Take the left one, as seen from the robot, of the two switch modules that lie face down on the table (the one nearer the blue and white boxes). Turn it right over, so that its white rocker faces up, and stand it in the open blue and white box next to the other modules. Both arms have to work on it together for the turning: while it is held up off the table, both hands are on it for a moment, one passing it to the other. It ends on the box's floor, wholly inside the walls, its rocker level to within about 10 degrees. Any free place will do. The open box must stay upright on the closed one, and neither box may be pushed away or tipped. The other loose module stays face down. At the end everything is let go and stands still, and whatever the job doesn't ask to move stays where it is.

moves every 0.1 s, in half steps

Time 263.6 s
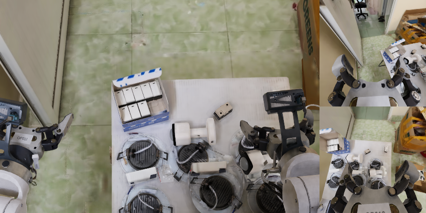C567 R559724338490559580599501511127e566719215 L442714340519525595598498481127e419705203

R489510508496506501460
R480520515490512503460
R456534529483522509460
R447544538479532509460
R434548542477532510461
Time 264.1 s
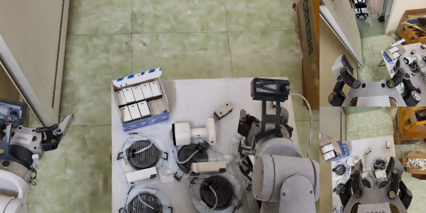C567 R553733343504569572599505490063e556719225 L442714340519525595598498481127e419705203

R436550542475534510475
R444550541474536512491
R447550538474538512500
R457550535471540510500
R460552532471540510500
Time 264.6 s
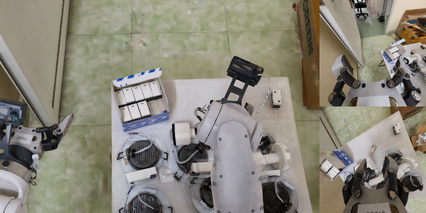C567 R542746351519585549588507454046e540713244 L442714340519525595598498481127e419705203

R472550531472542512500
R482550527470544513500
R489540522473538510500
R493532517477530508500e472438569
R500528512486516504500e474458540
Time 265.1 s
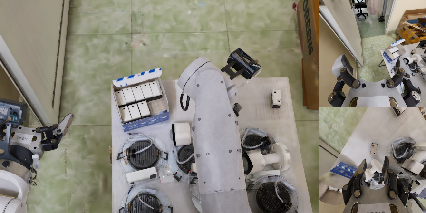C567 R539757356524594523569500427046e533701263 L442714340519525595598498481127e419705203

R495528509495506505500
R501518504
R500506500
hold
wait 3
R507510505
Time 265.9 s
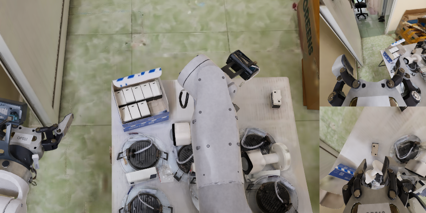C567 R539761357522595521568500426046e531698265 L442714340519525595598498481127e419705203

R509522509
R513538508
R513544508
R511542506
R509534505
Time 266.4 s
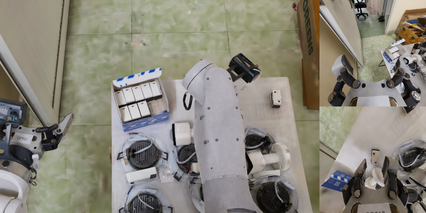C567 R541769359523595521567500426046e534697268 L442714340519525595598498481127e419705203

R505524503
R505516503
R502508502
hold
hold
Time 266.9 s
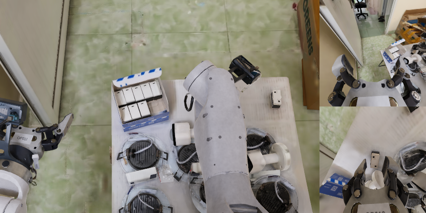C567 R542772360523595521567500426046e535696269 L442714340519525595598498481127e419705203

hold
R500500500500500500460 L515502504497502494460
R500500500500500500460 L528504508492506489460
R500500500500500500467 L553504514487510480460
R500500500500500500478 L570504520484514474460
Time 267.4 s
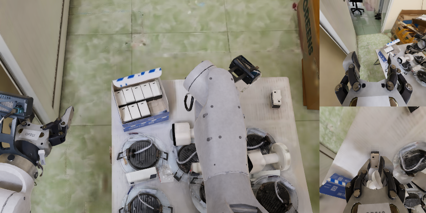C567 R542772360523595521567500426023e534696269 L449715342526530592596486477077e421707207

R498478500502500502479 L580504522483516470460
R498458500503498504479 L578504523481516470471
R492440503515492520490 L576504523481516468488
R488438504526486539490 L574502523481516468500
R491436497531486546490 L572504521479516469500
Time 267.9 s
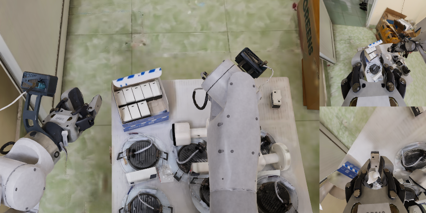C567 R539760361502594533571522433023e534702262 L468717346548536580584456469041e427709220

R495438495529488546490 L572502521479516469500
R493438495529488546490 L570502522479516467500
R490438498529488546490e533532465 L566502522478516465500
R487440496529488546490e540530470 L562502521478518465500
R487444494529484542490 L560504521477518465500
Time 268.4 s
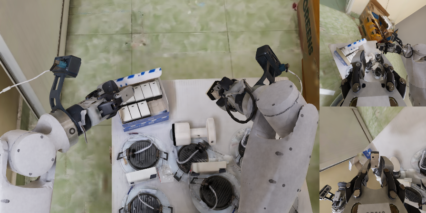C567 R534743361458573554559567455023e539710253 L486718350570532564561427470041e434709234

R477444495527484544490 L556504522477516465500
R477446495527486546490e524514484 L556502520477518465500
R471448496528486548490e528514484 L551502519474518463500
R473458494527484542490 L549500519474518461500
R465456495527484544490 L545500517474518461500
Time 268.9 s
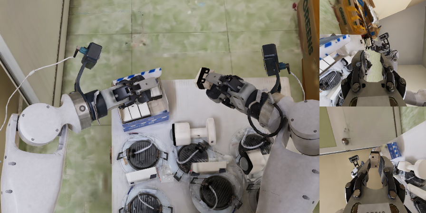C567 R526727361427532560528594484023e542712250 L500718353588517545528406481041e440706248

R463452497525486547490 L543502518474518463500
R464456499522488539490e523504503 L533502515479516469500
R467466499519488532490e530506499 L528500512482514472500
R475488494511490519490 L518500509487508480500
R477494495506492513490 L513498506490506487500e490486528
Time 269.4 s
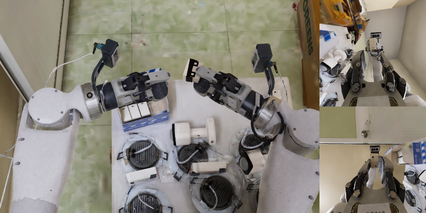C567 R519718361417500556501600502022e545712251 L507717356595501533503400495041e443700260

R488490500505496505490e514502500 L505498503495504493500e486492514
R494496499e516504496 L500504500
R495506497
R495506495
R497502496
